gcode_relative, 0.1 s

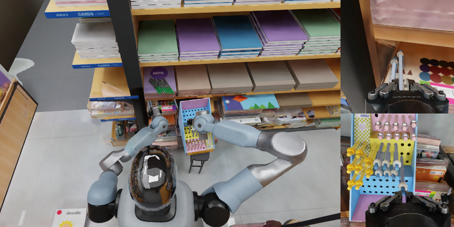R 518 -158 229, 56 12 -82, -23 97 -1, 9. L 712 103 71, 79 26 -56, 31 -95 0, 18. Camera -141 -49 1286, 55 2 -83, 4 -100 0

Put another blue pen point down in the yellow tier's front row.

T1 G91 G1 X1.3 Y0.9 Z-2.3 A0.0 B0.0 C0.0 S0.0
T2 G91 G1 X1.9 Y1.5 Z-3.1 A0.0 B0.0 C0.0 S18.6
